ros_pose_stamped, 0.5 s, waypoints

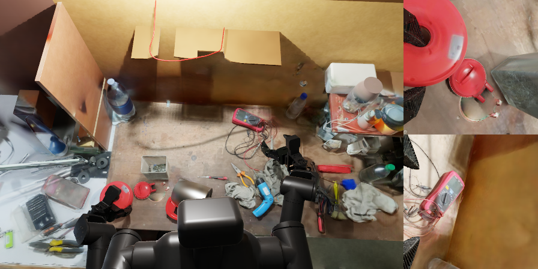R 486 -333 182, 79 22 -57, 26 -96 -1, 95. L 233 361 59, 35 -24 -91, -57 -82 0, 61. Camera 39 19 1462, 34 -2 -94, -4 -100 1
right_pose: {position: {x: 0.4864, y: -0.3327, z: 0.1816}, orientation: {x: -0.879, y: -0.115, z: -0.459, w: 0.066}}
right_gripper: {position: 0.0946}
left_pose: {position: {x: 0.2330, y: 0.3606, z: 0.0587}, orientation: {x: 0.931, y: -0.293, z: 0.208, w: 0.065}}
left_gripper: {position: 0.0607}

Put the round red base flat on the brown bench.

left_pose: {position: {x: 0.3726, y: 0.3134, z: 0.1929}, orientation: {x: 0.917, y: -0.300, z: 0.258, w: 0.045}}
left_gripper: {position: 0.0192}
